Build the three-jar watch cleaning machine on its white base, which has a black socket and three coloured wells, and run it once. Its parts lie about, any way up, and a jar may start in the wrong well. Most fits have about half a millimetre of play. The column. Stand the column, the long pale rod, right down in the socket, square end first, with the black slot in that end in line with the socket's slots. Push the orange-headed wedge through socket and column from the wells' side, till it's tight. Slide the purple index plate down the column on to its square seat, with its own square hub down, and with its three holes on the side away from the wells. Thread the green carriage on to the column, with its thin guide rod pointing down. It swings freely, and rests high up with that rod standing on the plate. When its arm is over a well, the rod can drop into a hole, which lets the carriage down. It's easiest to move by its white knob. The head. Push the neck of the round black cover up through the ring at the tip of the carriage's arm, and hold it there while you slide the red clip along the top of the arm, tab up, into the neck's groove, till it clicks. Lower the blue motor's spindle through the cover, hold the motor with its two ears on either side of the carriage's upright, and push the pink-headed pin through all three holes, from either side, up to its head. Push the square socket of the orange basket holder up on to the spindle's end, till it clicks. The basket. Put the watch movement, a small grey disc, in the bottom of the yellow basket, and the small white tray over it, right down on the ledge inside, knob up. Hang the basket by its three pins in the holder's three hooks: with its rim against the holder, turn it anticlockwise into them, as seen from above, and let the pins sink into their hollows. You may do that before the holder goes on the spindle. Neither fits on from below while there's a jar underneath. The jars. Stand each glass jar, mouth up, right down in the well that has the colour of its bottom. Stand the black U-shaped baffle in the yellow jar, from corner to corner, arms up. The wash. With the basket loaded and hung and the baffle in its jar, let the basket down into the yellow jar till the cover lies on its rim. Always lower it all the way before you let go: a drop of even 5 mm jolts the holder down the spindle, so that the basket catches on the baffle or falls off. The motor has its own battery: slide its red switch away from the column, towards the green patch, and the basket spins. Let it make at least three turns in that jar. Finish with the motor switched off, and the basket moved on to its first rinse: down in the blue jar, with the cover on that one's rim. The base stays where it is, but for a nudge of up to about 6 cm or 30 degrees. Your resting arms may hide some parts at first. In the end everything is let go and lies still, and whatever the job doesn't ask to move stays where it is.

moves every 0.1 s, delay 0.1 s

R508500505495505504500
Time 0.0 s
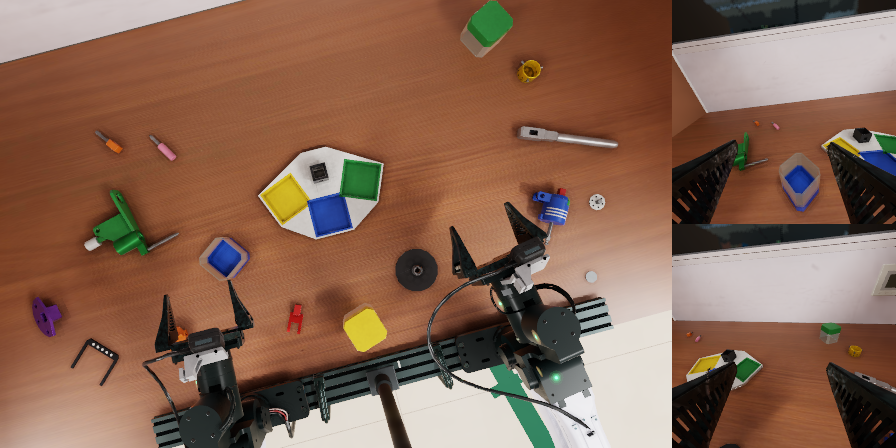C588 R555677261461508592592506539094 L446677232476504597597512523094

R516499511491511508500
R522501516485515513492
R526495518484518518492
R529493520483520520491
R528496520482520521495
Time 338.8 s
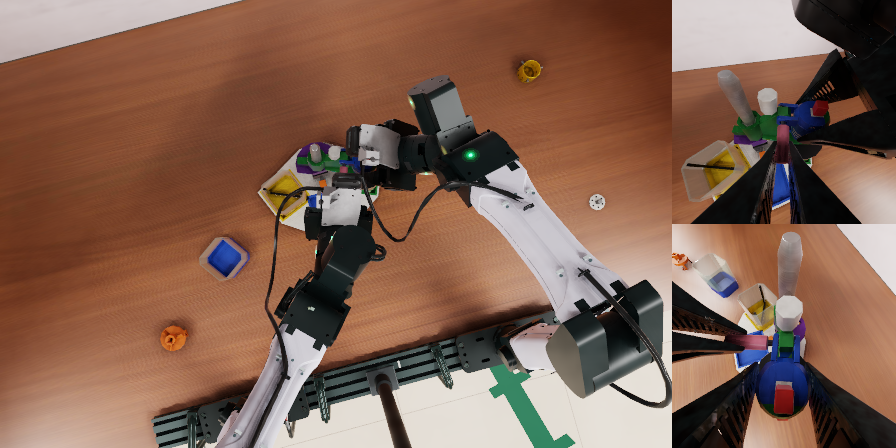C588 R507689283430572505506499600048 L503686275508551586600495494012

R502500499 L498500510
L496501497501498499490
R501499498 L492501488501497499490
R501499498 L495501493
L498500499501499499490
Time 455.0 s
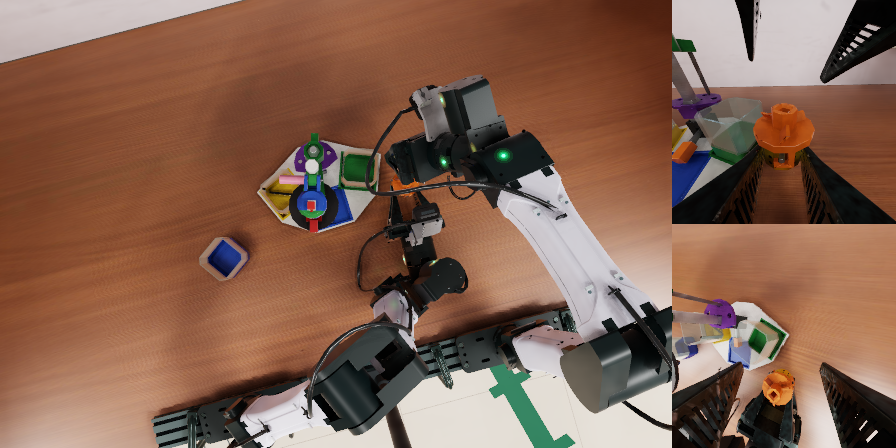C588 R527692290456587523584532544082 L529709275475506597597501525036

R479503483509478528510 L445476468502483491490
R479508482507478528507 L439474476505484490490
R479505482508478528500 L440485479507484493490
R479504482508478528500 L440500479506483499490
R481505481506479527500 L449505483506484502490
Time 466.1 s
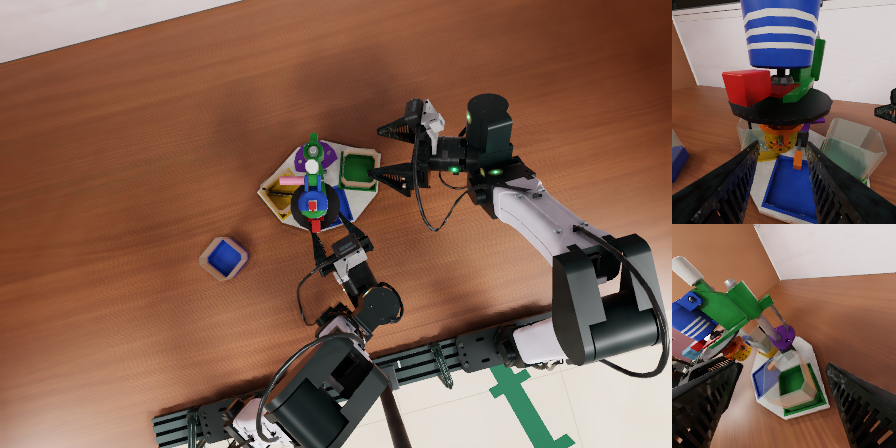C588 R515692288404528509522548585093 L494701261451501587587497549049

L511492473502499496500
L508488475502499495500
L500475481498502492506
L496464486495506489506
L497443491496509479506
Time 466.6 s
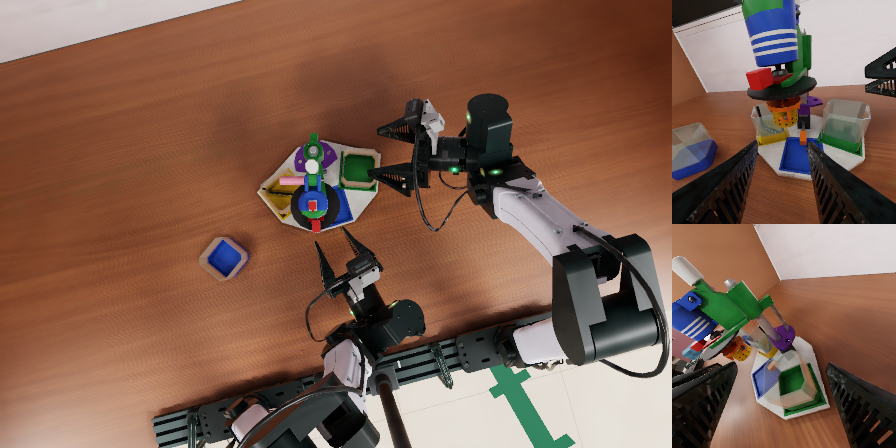C588 R515692288404528509522548585093 L496699252452507587587513547053

L502437495493512476500
L502432498488514478500
L501427502485515479500
L501429512484515481500
L505432522485514483500
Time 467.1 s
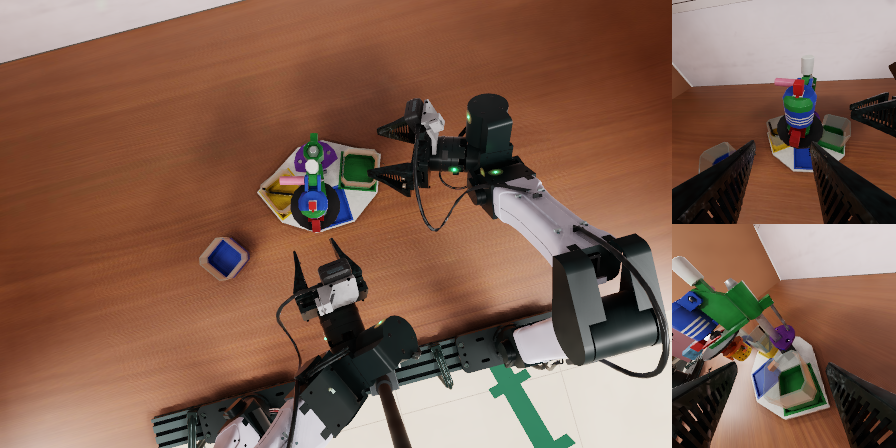C588 R515692288404528509522548585093 L490673248466532588594507533058

L509444533482514488500
L512453539480515491500
L513469538476516492500
L513480533473517491500
L513489526473517491500
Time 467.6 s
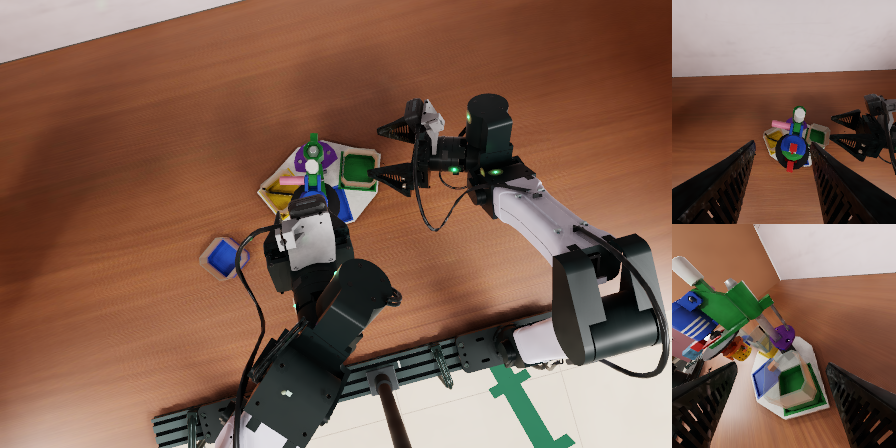C588 R515692288404528509522548585093 L488651261480560577597503523058

L515493524475517490500
L515503521479515492500
L513510522484513493500
L511520516489509495500
L507526511493506498500
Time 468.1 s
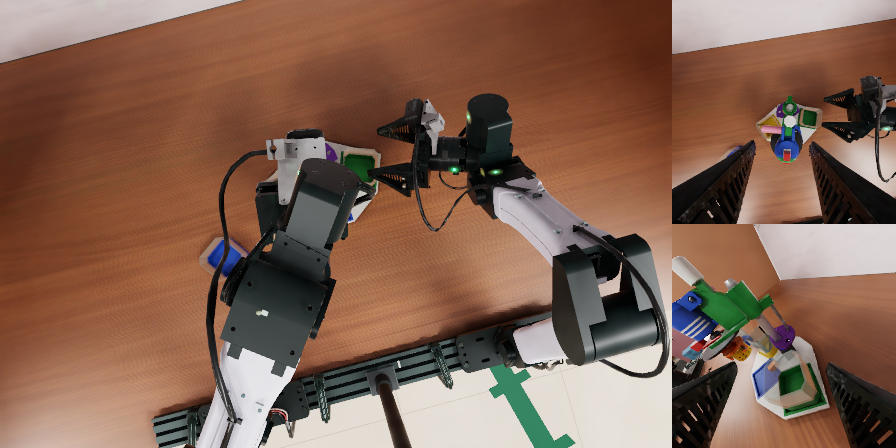C588 R515692288404528509522548585093 L489652271495583556600500508058

L506518506496504499500
L503513502496502500500
L501508502
L500507502
L499506502
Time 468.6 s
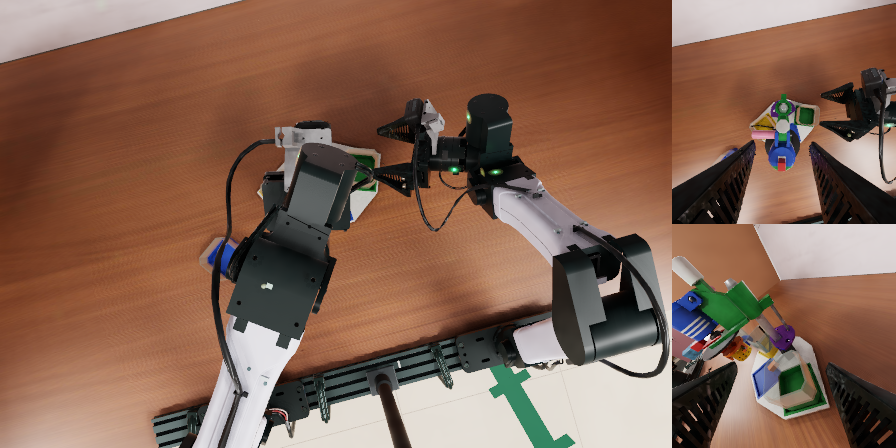C588 R515692288404528509522548585093 L491656272499585553600499504058

L499505501
L499505501
L499505501
L499505501
L499505501
L499505501
L500503501
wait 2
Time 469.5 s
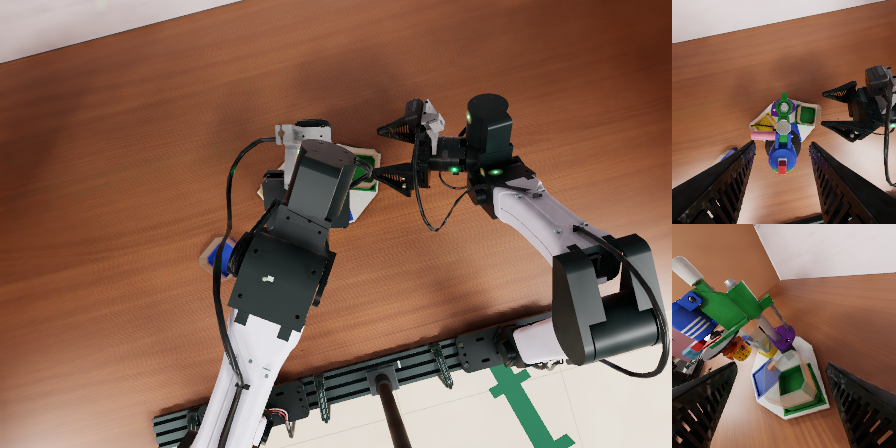C588 R515692288404528509522548585093 L491658273499586551600499504058

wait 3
L500498501
L500497501
L500497500
L500498500
L500508506501500500487
L499519511500500500487
L498526513499500501493
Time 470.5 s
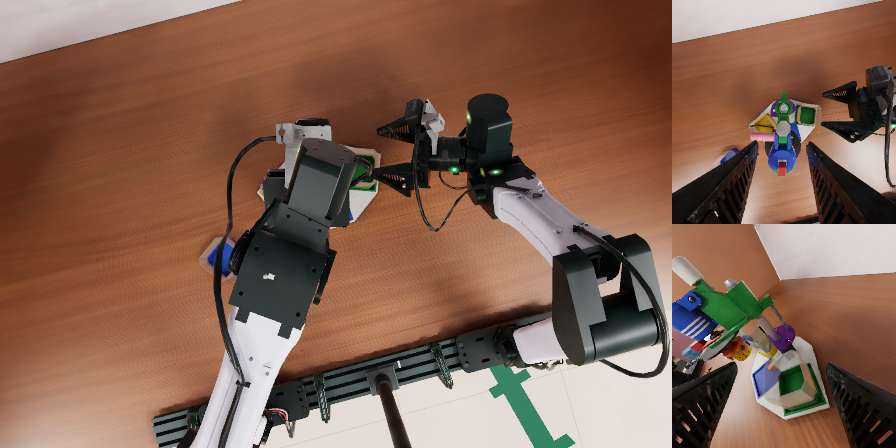C588 R515692288404528509522548585093 L491658274499585552600499504049

L498530510
L500525508
L500520507499500500500
L500515504
L499511501
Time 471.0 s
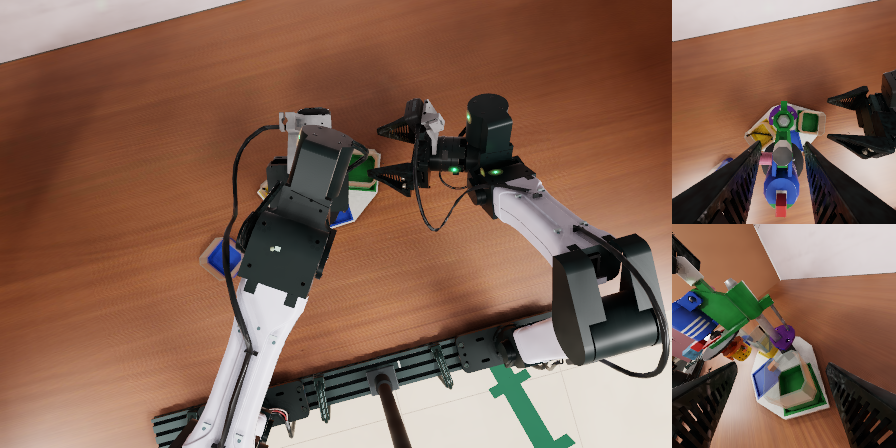C588 R515692288404528509522548585093 L491665279499585552600499504045

L500509499
L500508499
L500507499
L500507499
L500507499
L499507499
L500507499
L500507499
L500507499
L500507499
L500507499
L500507499
L500507499
L500505499
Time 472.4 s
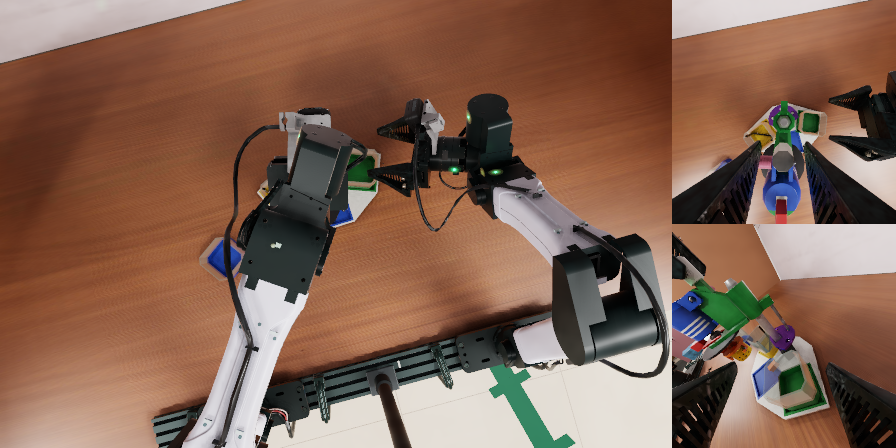C588 R515692288404528509522548585093 L491667279499586551600499504045

L500502500
hold
hold
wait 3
L500500500500500500471
L500500500500500500471
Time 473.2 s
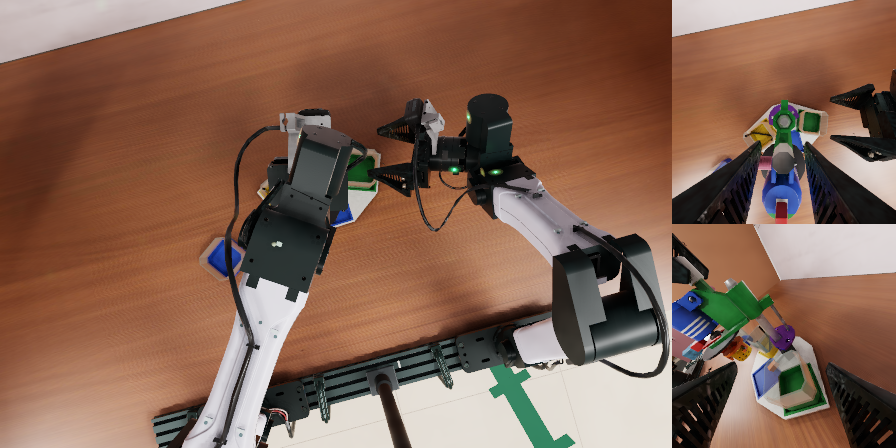C588 R515692288404528509522548585093 L491668279498586551600499504037

L500500500500500500486
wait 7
L502477509507500499500
L504454519514499498500
L504451518514499497500
L503448515514499497500
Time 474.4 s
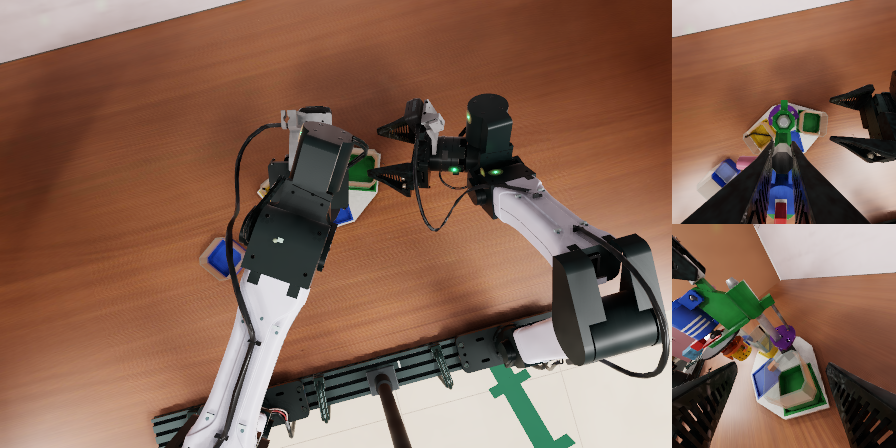C588 R515692288404528509522548585093 L491667280498586551600500504018

L501449508514506497500
L499453505515513498500
L498458504514520498500
L497458503514524499500
L498459506513527499500
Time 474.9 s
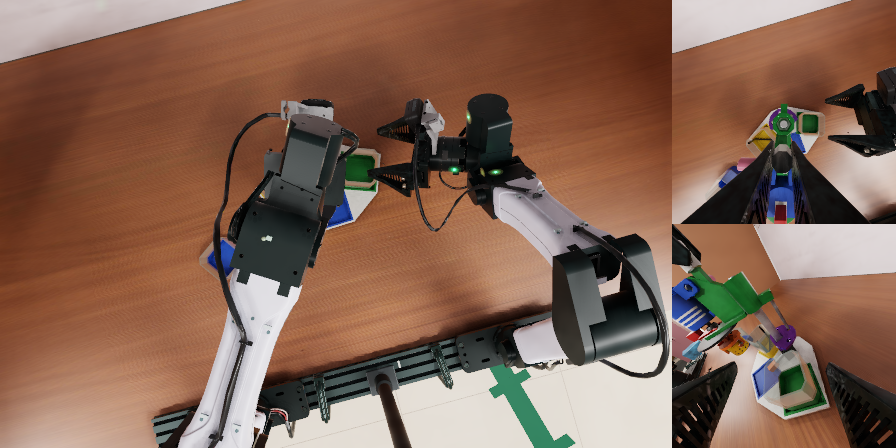C588 R515692288404528509522548585093 L491665281505585552600500492018

L499461509513528500500
L500461509513529500500
L500461509514529500500
L500462509513530500500
L501466509512530500500
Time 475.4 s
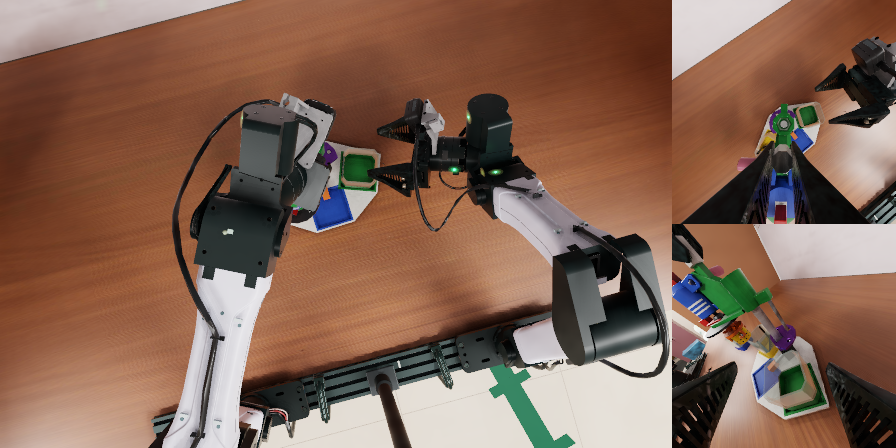C588 R515692288404528509522548585093 L489663282522585548591499459018

L501469509512530501500
L501471509512529501500
L502472508512525500500
L502472508512521500500
L502473507511517499500
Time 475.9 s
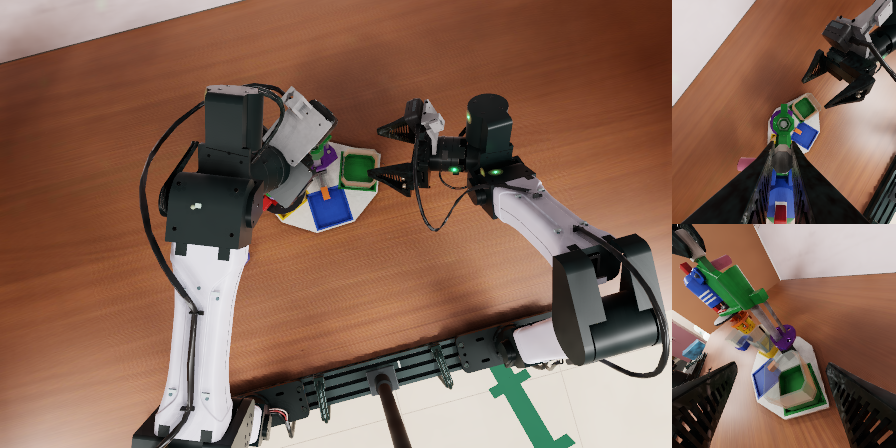C588 R515692288404528509522548585093 L487663283536585539574500432018

L503473507511513499500
L503475503511509498500
L503477500511506498500
L503480500510504497500
L503483500509503498500
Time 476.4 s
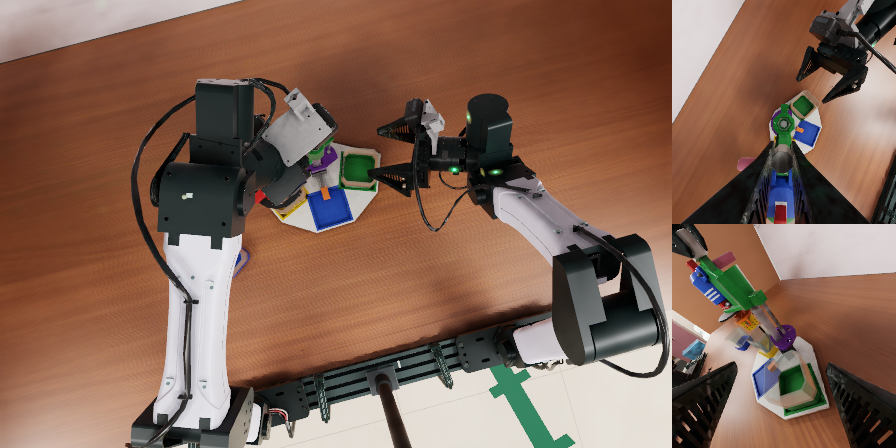C588 R515692288404528509522548585093 L487663284540584536565501424018

L503487501508503498500
L503490501508503498500
L503495501507503499500
L503500502506502499500
L503507502504502500500
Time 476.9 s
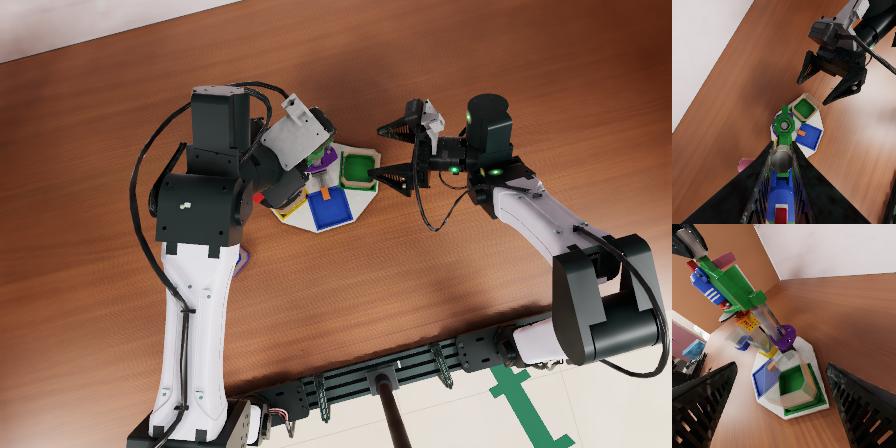C588 R515692288404528509522548585093 L487663284542582540565504424019

L503513503503502500500
L502520503502502501507
L502526504
L502517504
L503508504504502500500
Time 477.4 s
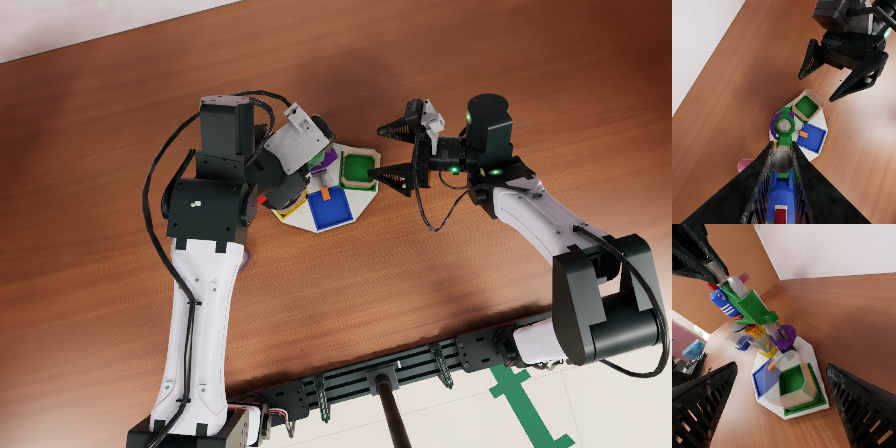C588 R515692288404528509522548585093 L487672284542582539565503424019

L503505503503501500500
L502506502502501501500
L501504500501501501500
L501504499500501501500
L501504498499501502500
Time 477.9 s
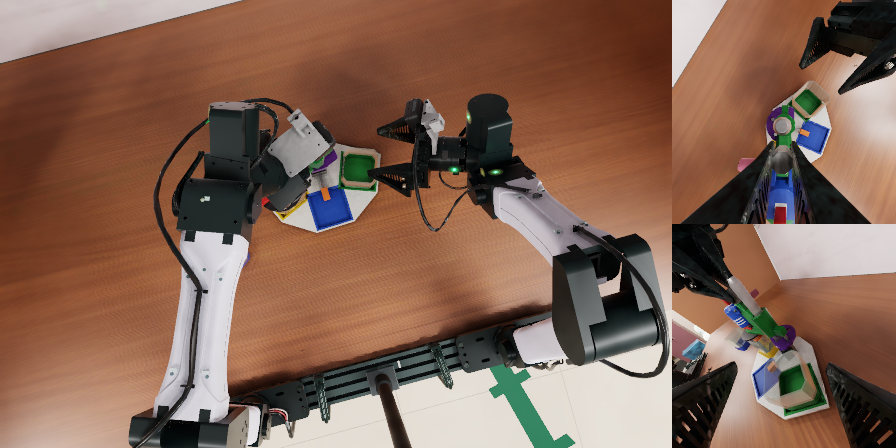C588 R515692288404528509522548585093 L487679283541584537565502424018

L500503498499501502500
L501498498
L501495499
L500500499500500501500
L499505498498500502500
L499505498
L499505498
L499505498
L499505498
L499505498
L499505498
L500505498
L500504499
L500504499
L500504499
L500504499
L500504499
L500504499
R499492484507499499500 L500504499498500501514
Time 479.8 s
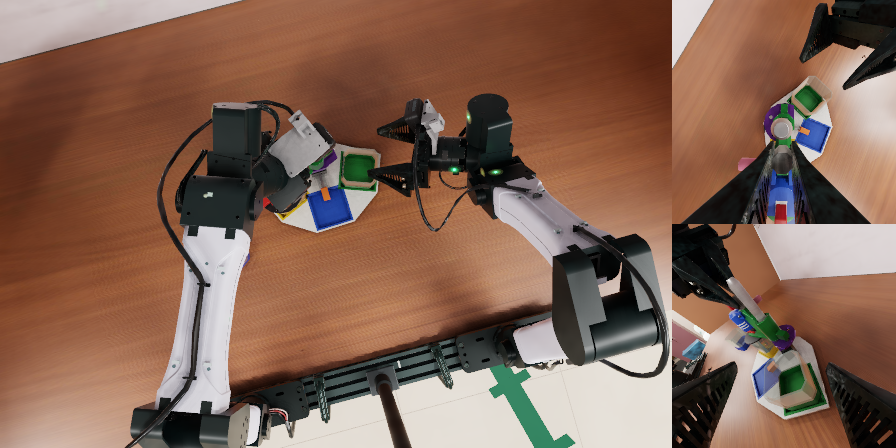C588 R515692288404528509522548585093 L486682283540585535565501424018

R498484468513498498500 L500503499498500501510
R498475456521496497500
R495471451527495496500 L503493502
R491486450530495495500 L500469500506501498500
R487502452531496494500 L495447497510501498500
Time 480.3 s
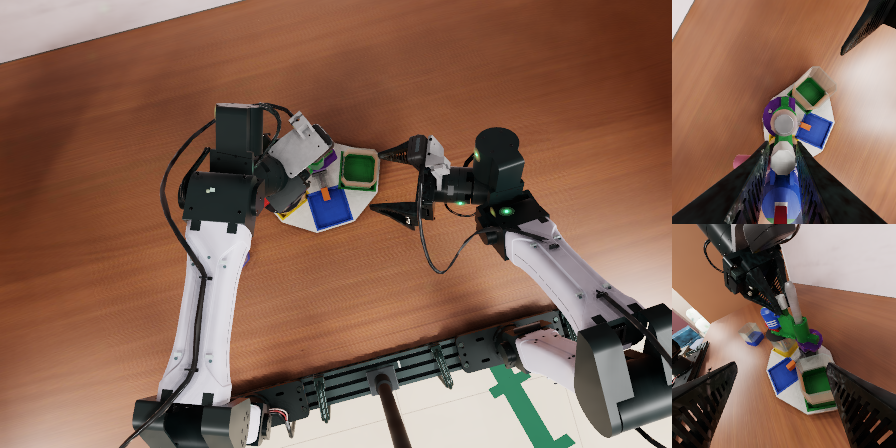C588 R514682272404526509517529594093 L485685282537588531565499424029

R482535463525497492500 L492435497512495498506
R480558472520499490500 L489429495513488497506
R481568480516501489500 L495434491511480497520
R483569482513502489500 L500443488509474496517
R487554489512503491500 L502452487508469495508
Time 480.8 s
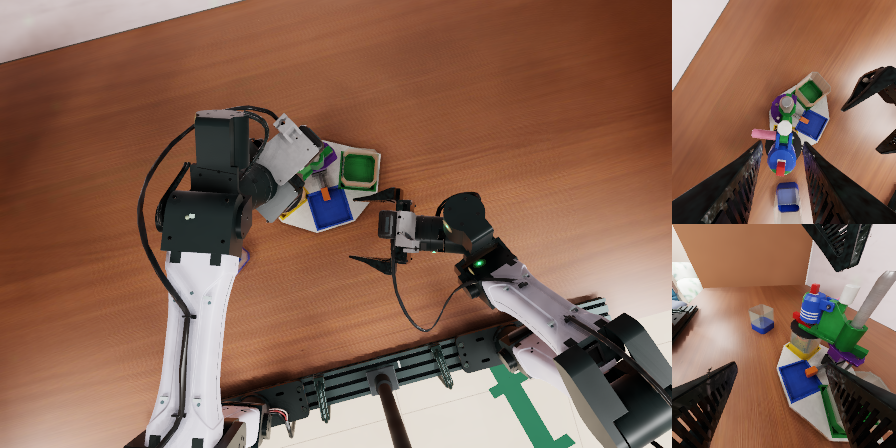C588 R505693253404526508507494600093 L481671279532586539573504432047

R491545492509504491500 L504459486507467494500
R495534497507504493500 L503470487507465494500
R496528498506504494500 L500478488507463494500
R498519502504504496500 L498485488507463494500
R499512505502503497500 L497488488508462494500
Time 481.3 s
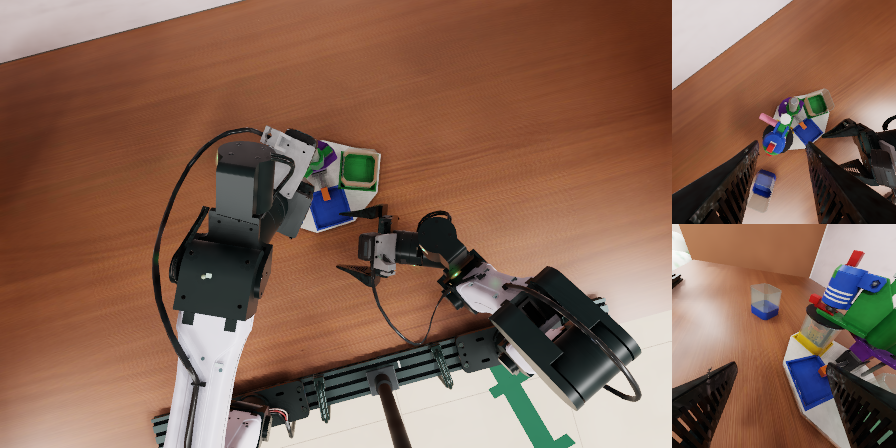C588 R500705249405530511506481598093 L482663274514583553594506466050

R500509506501503497500 L496489488509462494500
R500508505500503497500 L495489488510462494500
R500508505500503497500 L495494490509462495500
R500507505501503498500 L495500491507462496500
R500506504 L496493493510462495500
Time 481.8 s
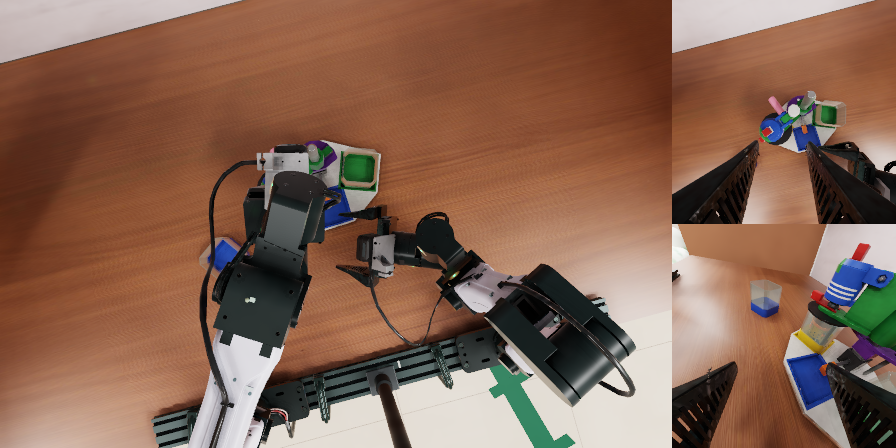C588 R500706249406531512506480598093 L482666269490581558599506508050

R500506504 L497488495512462494500
R500507504 L497490496512462495500
R500507504 L498490496512463495500
R500507503 L493498500512468496500
R500507503 L488506503511472497500
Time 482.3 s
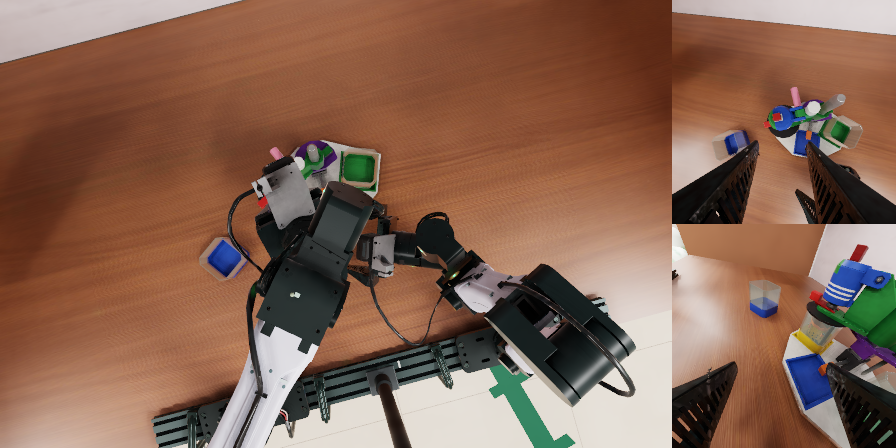C588 R500706249406530513507480598093 L481669265466579552587505549050

R500507503 L488509506507482497500
R500507503 L492512506504490497500
R500507503 L497506505503496498500
R500506502 L497500503503497498500
R499504502 L498497503503498498500
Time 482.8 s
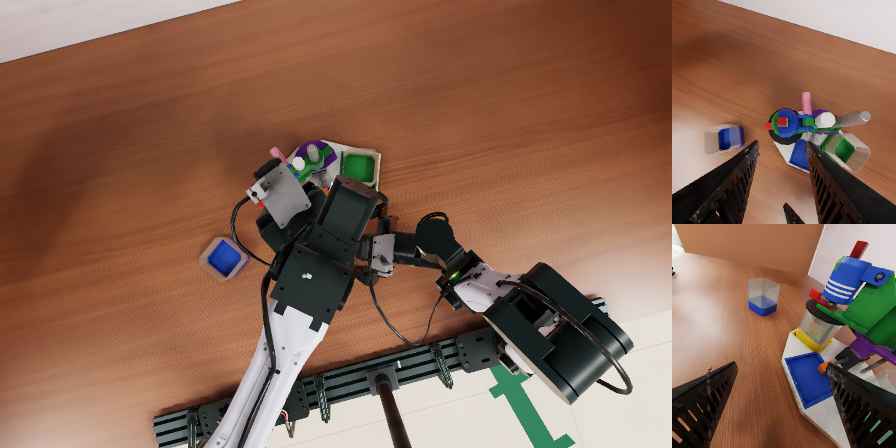C588 R500706250406531514508480598093 L479674266459577549578502562050

R499503501 L498497502503498498500
R499503501 L498497502503498498500
R499503501 L498497501503498498500
R499503501 L498496502503498498500
R499503501 L498496502503498498500
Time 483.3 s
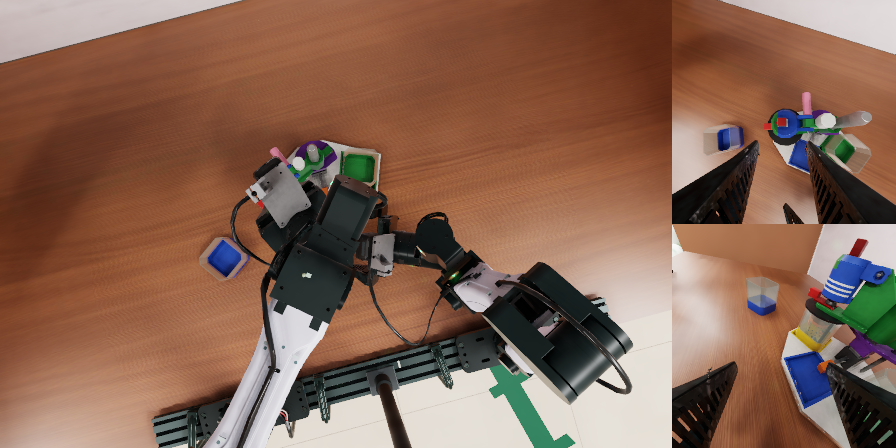C588 R500707250406531514508479598093 L479674266459577549578502562050

R499503501 L499495502503498498500
R499502501 L499495502503498498500
L499495502503498498500
L499495502503498498500
L499495502503498498500
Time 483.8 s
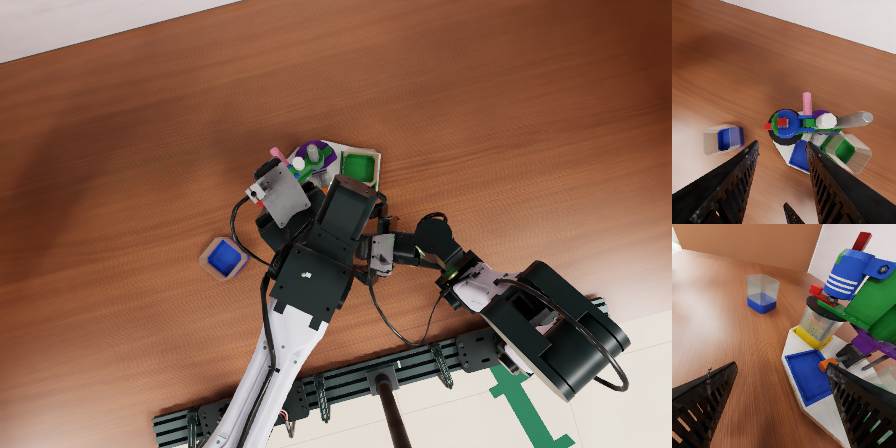C588 R500708250406532514508480598093 L479674266459577549578502563050

L499495502503498498500
L499495501
L500496501
R499498501 L500496500
R499498501 L500496500
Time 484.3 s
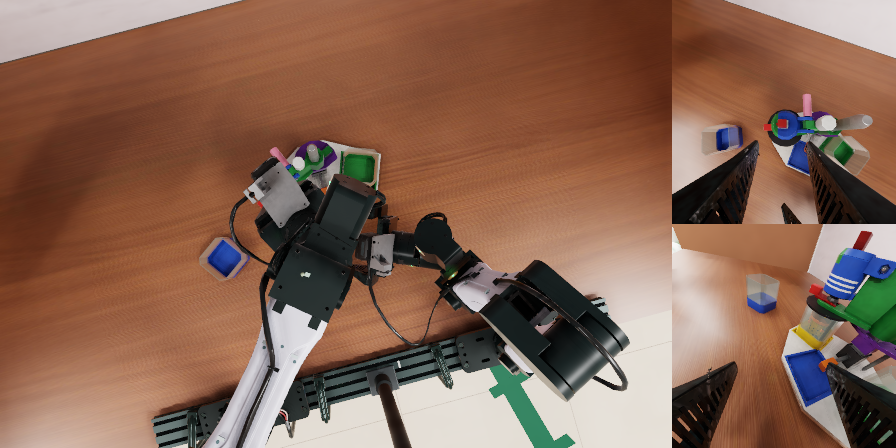C588 R500708250406532514508480598093 L479674267459577549577500564050

L500496500
R499498501 L500496500
R499498501 L500496500
L500496500
L500496500
L500496500
L500496500
L495507505501500500487
L491518511500500501487
L487523510498501502493
L488524508496502503500
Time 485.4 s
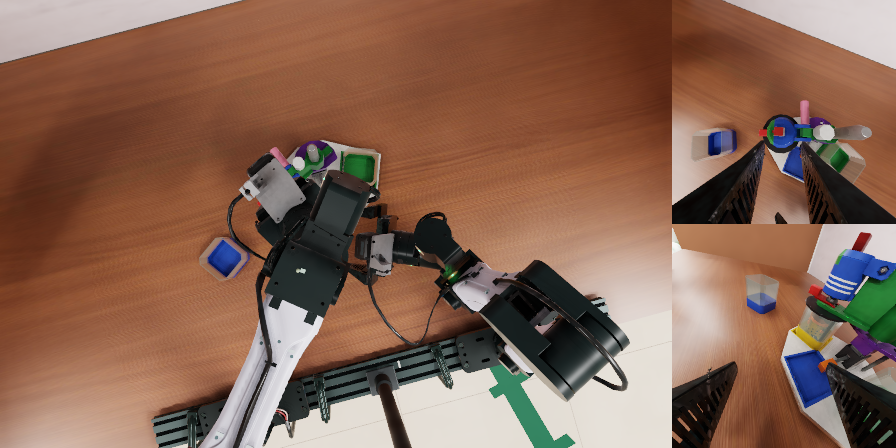C588 R500708250406532515508479598093 L477676270459575552575496565038

L492521506496503502500
L495518504496503502500
L498513502496503501500
L500511500496503501500
L501511499496503501500
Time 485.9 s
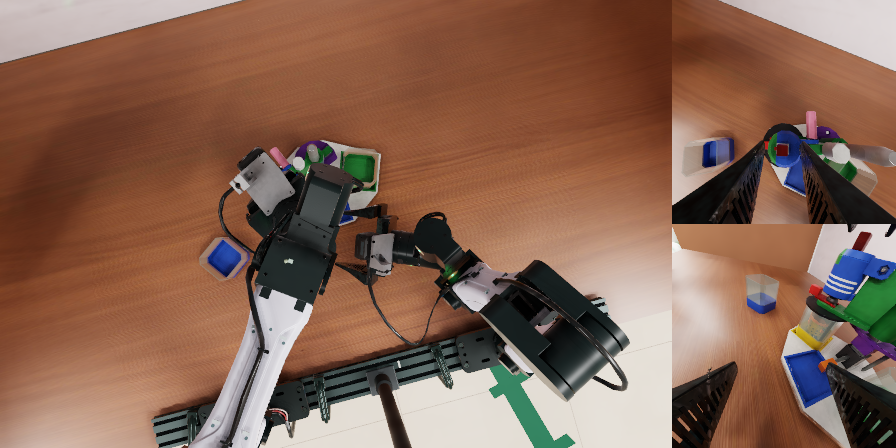C588 R500708250406532514508480598093 L474679272458574553575496566038

L501511499496502501500
L501510499496502501500
L501509499496502501500
L501509499496502501500
L501509499496502501500
L501509499496502501500
L501509499496502501500
L501508499497502501500
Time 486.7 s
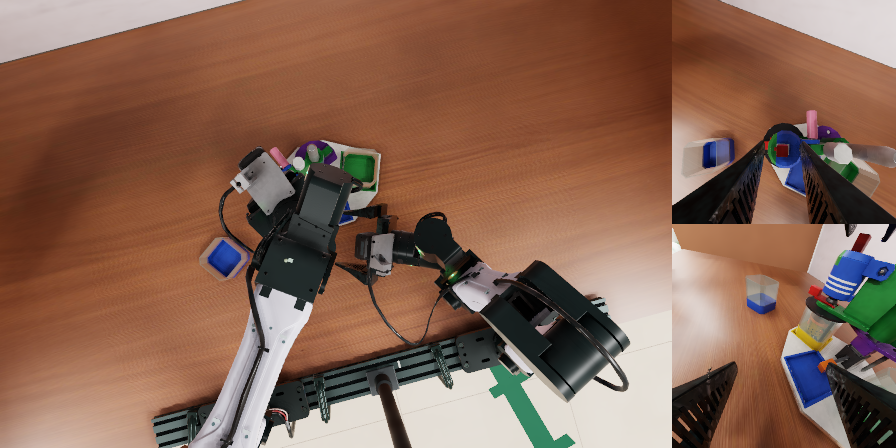C588 R500707250406532515508479598093 L474680272459574552576497565038

L501506499
L500503499
L500502500
L500502500
L500502500
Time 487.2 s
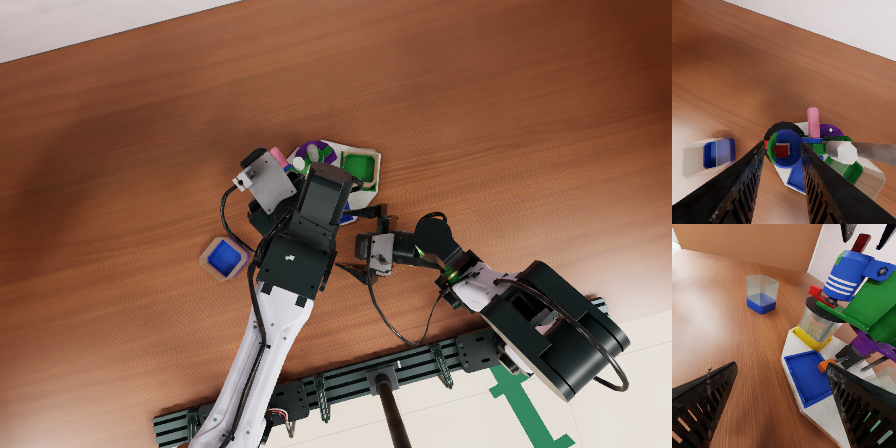C588 R500707250406532515508479598093 L474681272459575551577499564038

L500502500
L500502500
L500502500
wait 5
L497497497501500500491
L493495494501500499491
L491493492502500499488
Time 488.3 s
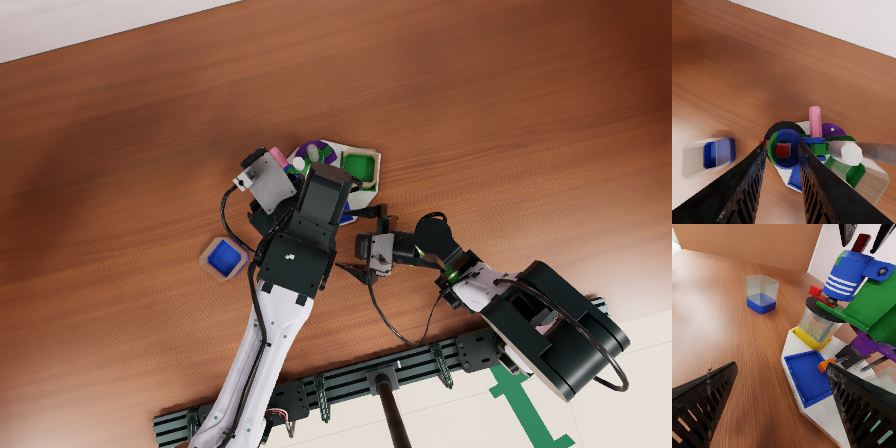C588 R500707250406532515508479598093 L474682272459575551577499564031

L489491490502500499492
L490491489
L489491489
L491491491
L493490493
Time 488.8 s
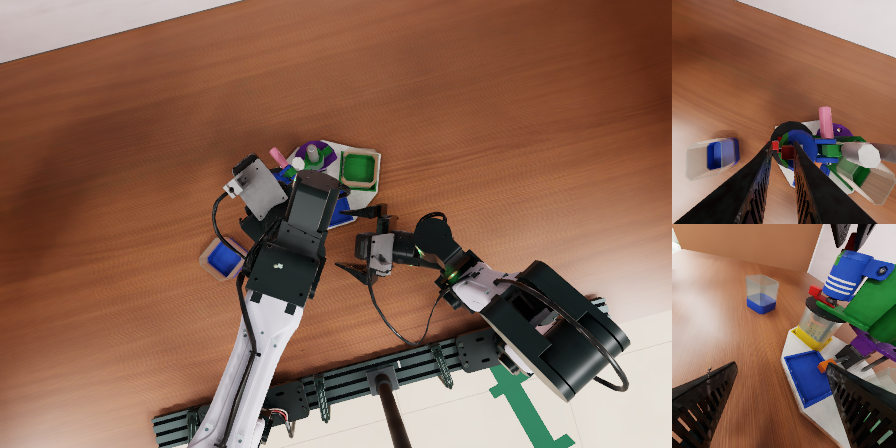C588 R500707250406532515508479598093 L471683270460576552577497563022

L498489499502499502500
L502487506503497502500
L505483508503497502500
L508480510505497502500
L505488505504499501500
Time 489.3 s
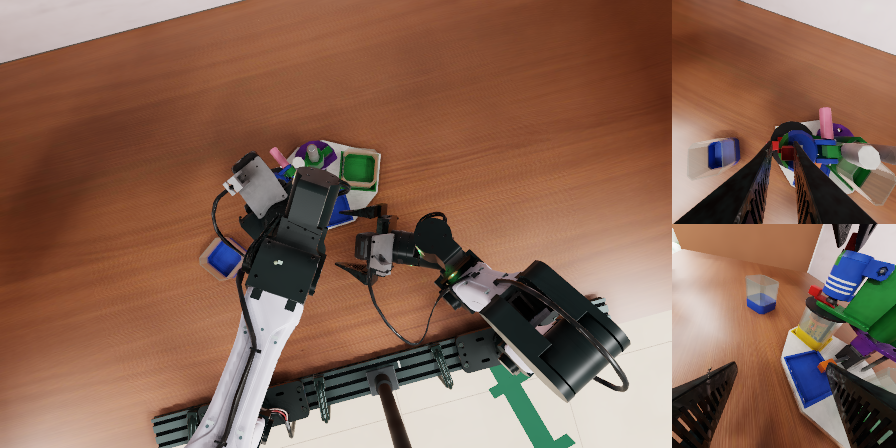C588 R500707250406532515508479598093 L471682271459576550577499564022

L504498500501500501500
L504499498
L504499498
L504499499
L504499499
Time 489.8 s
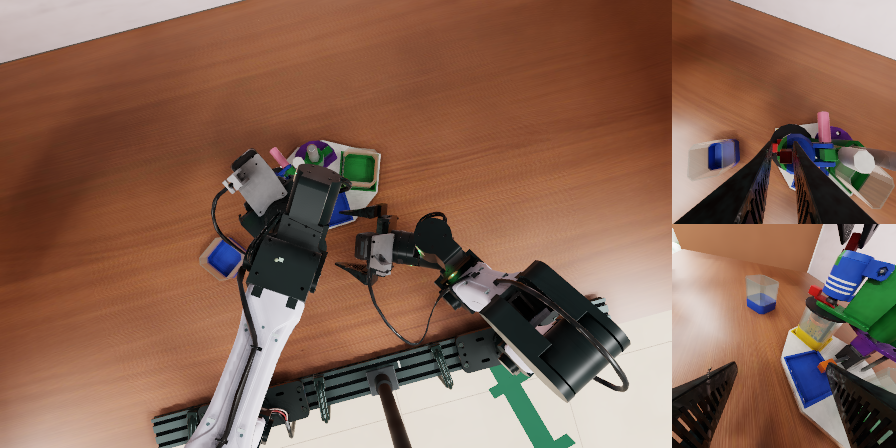C588 R500707250406532515508479598093 L471682271458576550576499565022

L504498499
L504498499
L504498499
L504498499
L504498499
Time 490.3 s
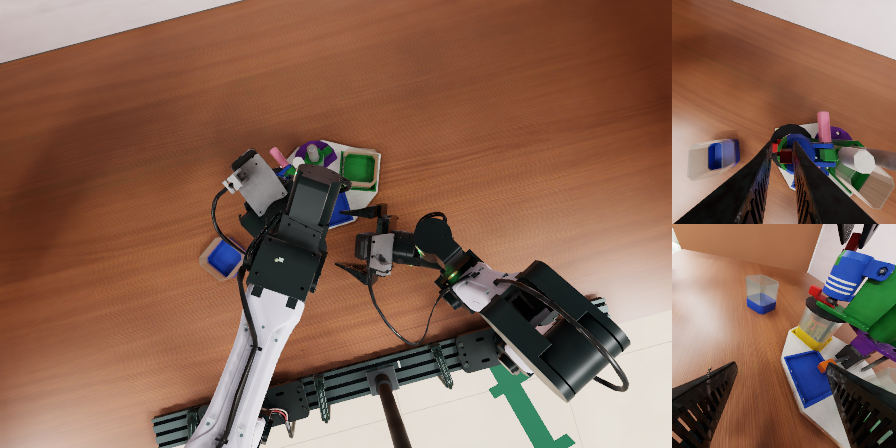C588 R500707250406532515508479598093 L471682271458576550576499565022

L504498499
L503498499
L501498499
hold
hold
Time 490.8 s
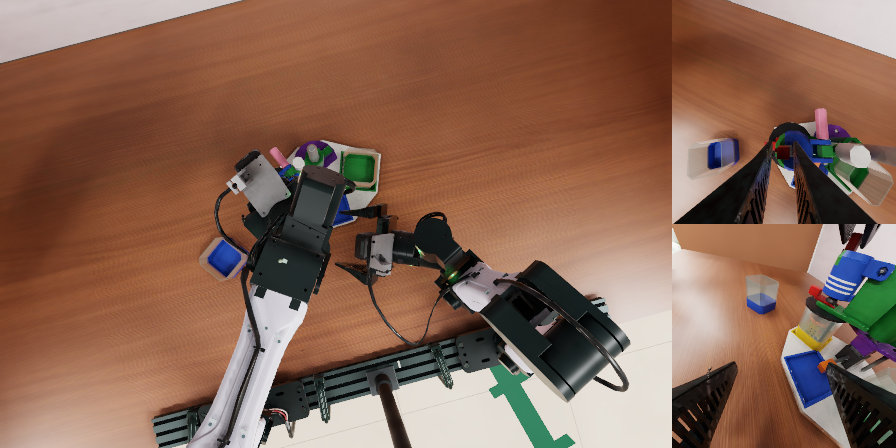C588 R500707250406532515508479598093 L472682271458575551577499564022

hold
hold
hold
hold
hold
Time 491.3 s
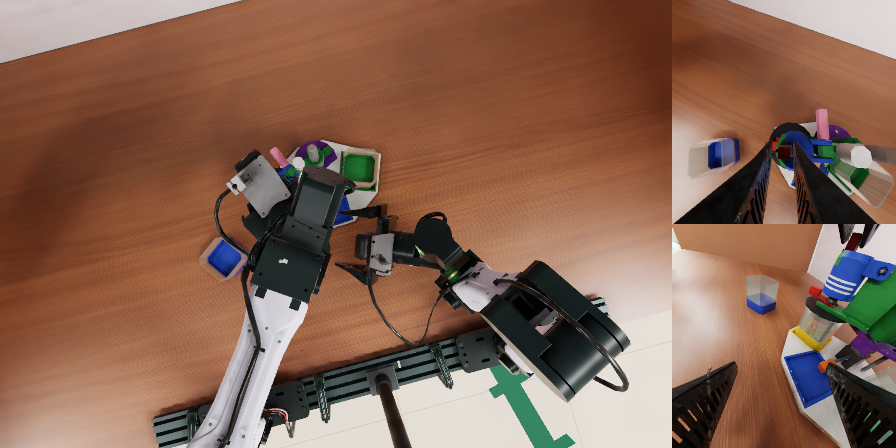C588 R500707250406532515508479598093 L472682271458575551576499565022

hold
hold
hold
hold
hold
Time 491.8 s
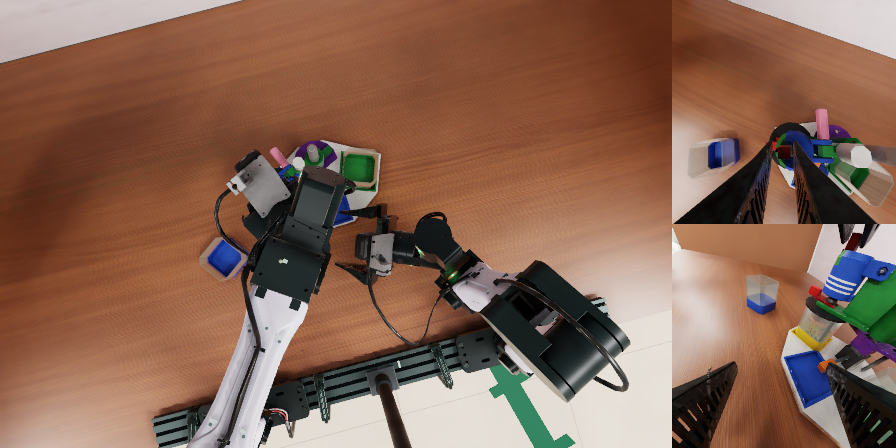C588 R500707250406532515508479598093 L472682271458575551576499565022

hold
hold
hold
hold
hold
